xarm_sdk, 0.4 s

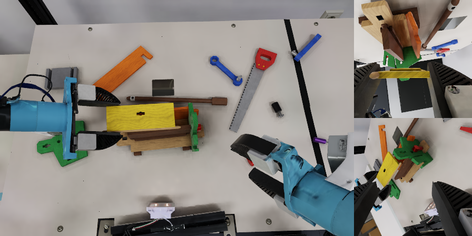R 174 -154 204, 54 48 -69, -50 -48 -72, 73. L 292 97 104, 12 -83 -54, 99 5 15, 60. Camera 105 -31 619, 34 -1 -94, -3 -100 0
right.set_servo_cartesian([173.8, -154.3, 204.2, -133.9, -1.2, -47.1])
right.set_gripper_position(649)
left.set_servo_cartesian([292.4, 96.5, 103.6, 164.6, 55.9, 79.9])
left.set_gripper_position(535)

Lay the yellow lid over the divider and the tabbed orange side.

right.set_servo_cartesian([174.0, -154.5, 204.3, -133.9, -1.2, -47.1])
right.set_gripper_position(654)
left.set_servo_cartesian([293.0, 89.9, 90.6, 176.1, 59.4, 90.6])
left.set_gripper_position(164)
